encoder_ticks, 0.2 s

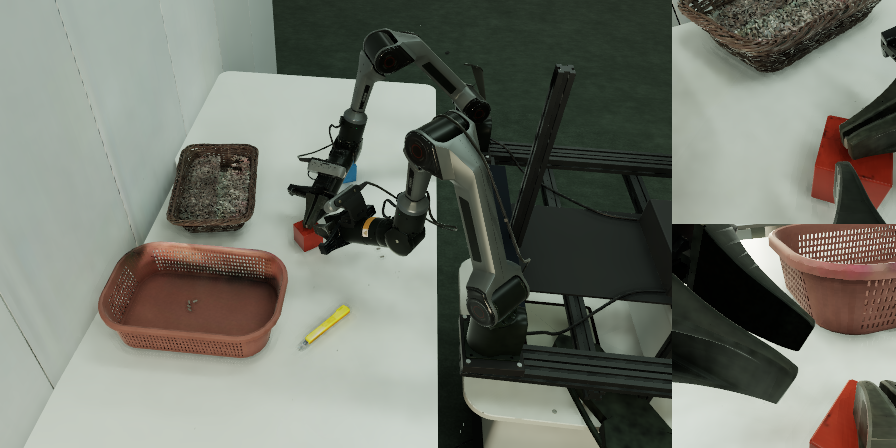R joints 21 136 -56 -55 -66 11, 360 8 64, 30 92 -25, 95 -32 -3, 4. L joints -45 118 -29 -12 -59 3, 320 42 89, 75 -50 -44, -56 -83 -1, 30. Camera 215 966 968, 6 -73 -69, -100 -9 1
2289,3595,1416,1422,1295,2178,4,1539,3386,1717,1913,1375,2080,30

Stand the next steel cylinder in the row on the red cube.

2281,3603,1412,1422,1283,2164,1,1536,3392,1718,1917,1364,2077,30
